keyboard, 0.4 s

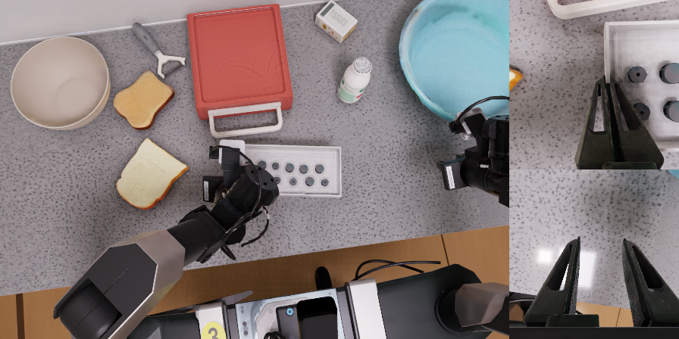R 360 859 208, -12 91 40, 96 0 30, 33. L -37 902 199, 3 76 65, 100 -1 -3, 3. Camera 987, 0 98 22, 100 0 0

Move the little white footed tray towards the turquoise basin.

R> x1 L> d58 w9 e1 x3
